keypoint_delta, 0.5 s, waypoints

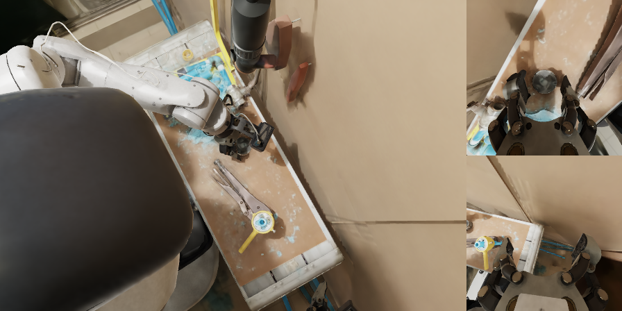R 241 866 -171, 60 57 56, 68 2 -74, 121. L 28 1043 208, 45 86 -22, -43 0 -90, 63. Camera 1070, 0 99 17, 100 0 0

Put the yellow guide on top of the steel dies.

L459463547510495510499495473
